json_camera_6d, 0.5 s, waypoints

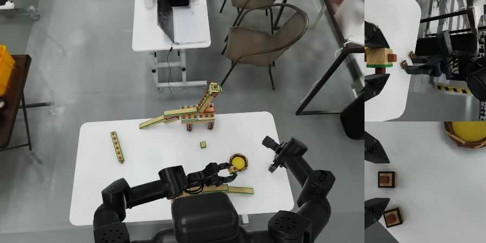R 508 245 1464, 1 44 90, 67 -67 32, 59. L 247 243 1294, 86 -7 50, 33 84 -43, 42. Camera 1464, -1 -45 -89
{"right": {"position": [0.508, 0.245, 1.464], "rotation": [-0.741, -0.599, 0.303, 0.671, -0.670, 0.318], "gripper": 0.059}, "left": {"position": [0.247, 0.243, 1.294], "rotation": [0.392, -0.537, -0.747, 0.326, 0.841, -0.433], "gripper": 0.042}}

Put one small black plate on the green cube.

{"right": {"position": [0.508, 0.256, 1.480], "rotation": [-0.740, -0.599, 0.307, 0.673, -0.667, 0.320], "gripper": 0.058}, "left": {"position": [0.247, 0.243, 1.294], "rotation": [0.390, -0.537, -0.748, 0.327, 0.840, -0.433], "gripper": 0.000}}
